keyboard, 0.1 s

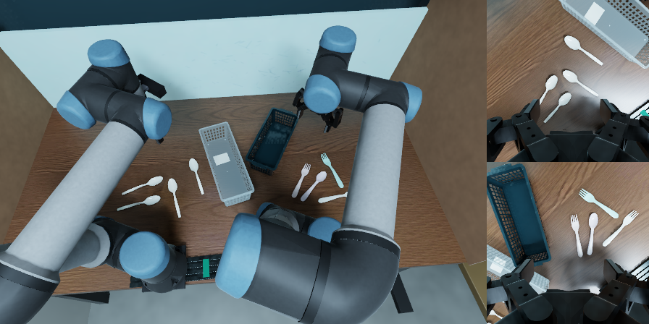R 203 674 545, 0 100 0, 79 0 -62, 85. L -295 674 507, 2 100 0, 82 -2 -57, 74. Camera 992, -2 86 52, 100 2 0

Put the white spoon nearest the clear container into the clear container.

L> d11 f24 w2 q6 x41
